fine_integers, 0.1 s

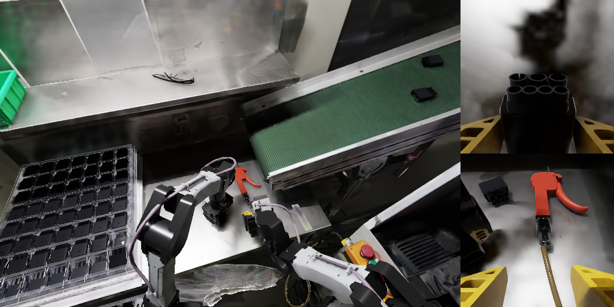R 306 -32 97, 81 30 -50, 35 -94 1, 47. L 329 101 23, 0 -1 -100, 82 -58 0, 50. Camera -59 30 841, 65 4 -76, 6 -100 0
30638,-3168,9695,-25444,-4585,-14631,4677,32937,10146,2313,27876,14391,-47,4962

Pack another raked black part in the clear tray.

30643,-3180,9685,-25461,-4589,-14629,4750,33098,10438,5908,27917,14385,-106,3970
